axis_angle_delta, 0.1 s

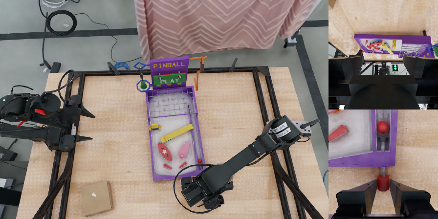R -179 -121 23, 9 1 -100, 8 -100 0, 22. L -1 291 218, -1 -73 -69, 100 -1 0, 79. Camera -312 22 997, 43 1 -90, -2 -100 -2

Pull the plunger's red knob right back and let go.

right position: -1.8 -0.1 -0.1; rotation: 0.36 0.56 -0.75 0.3; gripper: 0.0
left position: 0.0 0.0 0.0; rotation: 0.96 0.21 0.20 0.1; gripper: 8.0
